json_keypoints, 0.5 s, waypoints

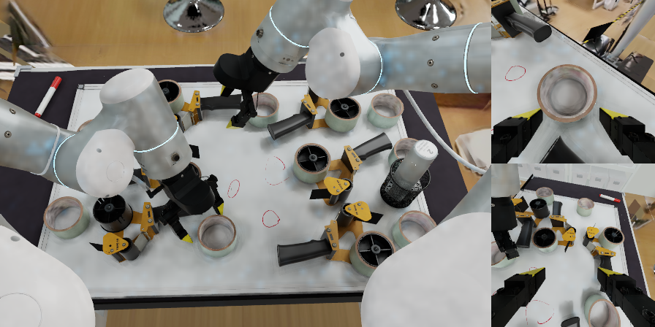R 728 12 175, -1 47 -88, 99 15 7, 86. L 504 65 50, -31 -28 -91, -70 71 1, 86. Camera 156 -15 894, 51 -1 -86, -2 -100 0
{"right": {"points": [728.5, -43.8, 281.3, 675.2, 4.6, 171.5, 780.3, 20.1, 178.9]}, "left": {"points": [540.6, 99.1, 159.5, 466.8, 102.8, 51.1, 541.2, 27.0, 49.9]}}

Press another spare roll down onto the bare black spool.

{"right": {"points": [728.7, -43.7, 281.5, 675.1, 4.8, 171.7, 780.8, 20.1, 179.1]}, "left": {"points": [552.6, 134.3, 240.4, 483.4, 141.2, 129.0, 556.2, 62.8, 130.3]}}
